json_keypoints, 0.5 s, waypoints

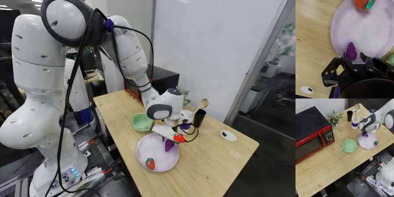R 459 -240 39, 1 0 -100, -24 97 0, 61. Camera 67 -484 606, 58 64 -51, 74 -68 0
{"arm": {"points": [458.8, -240.0, 158.6, 469.1, -279.8, 38.8, 449.8, -200.7, 38.5]}}

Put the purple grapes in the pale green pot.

{"arm": {"points": [465.7, -242.9, 152.6, 468.6, -255.8, 32.6, 462.7, -230.9, 32.5]}}
